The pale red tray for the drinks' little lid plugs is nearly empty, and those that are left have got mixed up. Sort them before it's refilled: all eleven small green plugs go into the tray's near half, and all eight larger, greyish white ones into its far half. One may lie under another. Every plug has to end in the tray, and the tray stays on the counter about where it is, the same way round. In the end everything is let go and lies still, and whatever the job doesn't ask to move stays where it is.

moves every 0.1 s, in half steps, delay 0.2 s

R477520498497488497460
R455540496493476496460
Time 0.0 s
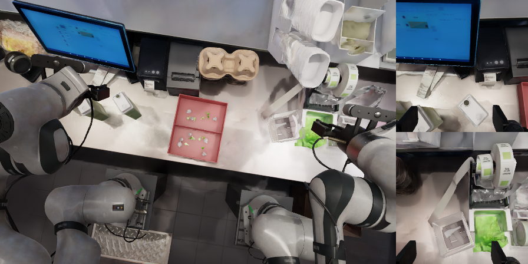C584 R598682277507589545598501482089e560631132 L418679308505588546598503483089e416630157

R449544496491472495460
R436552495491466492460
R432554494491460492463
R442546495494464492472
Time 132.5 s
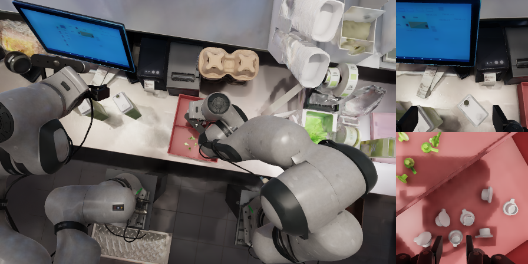C584 R508771299494600506432491573032e554616234 L418679308505588546598503483089e416630157

R508376480497498494500
R509364476496498493500
R510362471496498493500
R509364470496498493500
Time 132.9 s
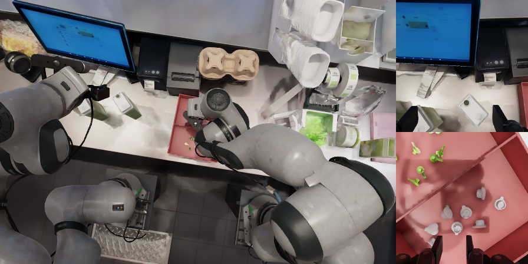C584 R508759297495600504433493574032e556611225 L418679308505588546598503483089e416630157

R509366470496498493500
R508368471494498495500
R502406483
R496442496
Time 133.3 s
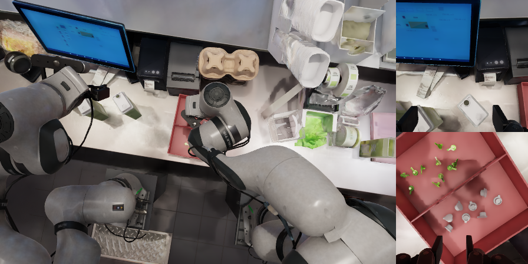C584 R510739293500600501433499574032e558605208 L418679308505588546598503483089e416630157

R490476502
R487496505
R486500506
R486500506
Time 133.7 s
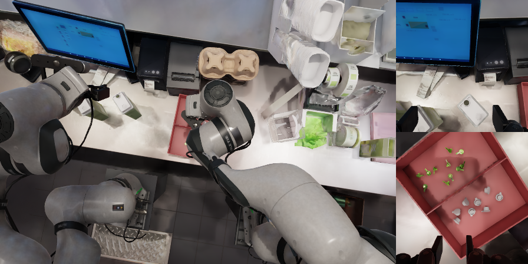C584 R511730291502600501433500574032e560603198 L418679308505588546598503483089e416630157

R487500507
R487500507
R490500507
R493500504
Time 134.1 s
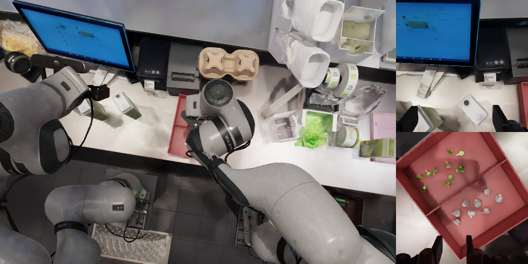C584 R511730291501600501432500573032e560604199 L418679308505588546598503483089e416630157

R497500503
hold
hold
hold
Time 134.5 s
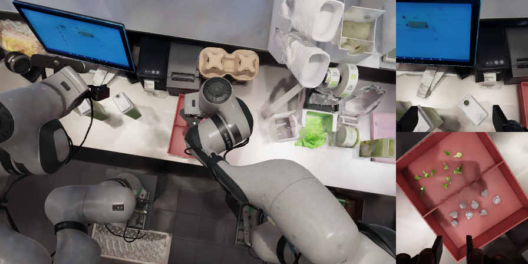C584 R510730291500600500432500573032e560604200 L418679308505588546598503483089e416630157

hold
hold
hold
hold
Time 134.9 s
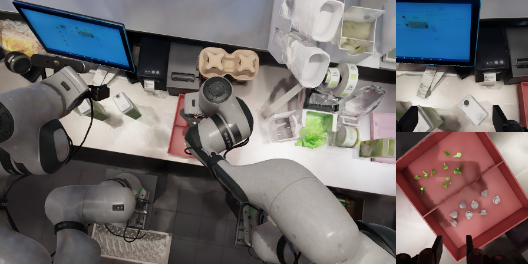C584 R510730291500600500432500573032e560604200 L418679308505588546598503483089e416630157

hold
hold
hold
hold
